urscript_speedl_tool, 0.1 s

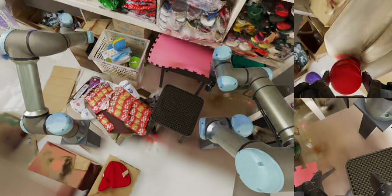R 389 905 473, 21 98 -2, -68 13 -72, 88. L -649 1044 1038, -34 85 41, 37 52 -77, 63. Camera 1064, -1 92 40, 100 2 0

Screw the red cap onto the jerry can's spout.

speedl(in_tool([0.000, 0.000, 0.000, 0.00, 0.00, 0.00]), a=5) # right
rq_move(0) # right
speedl(in_tool([0.001, 0.002, 0.031, 0.00, 0.00, 0.00]), a=5) # left
rq_move(128) # left
